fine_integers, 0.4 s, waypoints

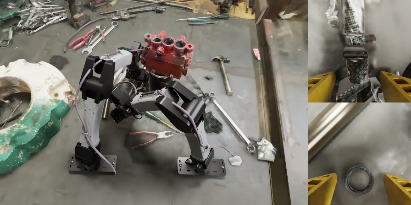R 252 135 20, 34 33 -88, 70 -71 0, 65. L 459 65 19, 20 -16 -97, -34 -94 8, 61. Camera -183 -32 854, 51 1 -86, 3 -100 0
25198,13495,1969,-26659,-10910,-6708,6465,45884,6519,1949,29584,-5010,3410,6103

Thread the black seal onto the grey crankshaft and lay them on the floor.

24483,12872,1175,-26786,-10983,-6453,5984,45877,6719,1749,29781,-4878,3374,5616
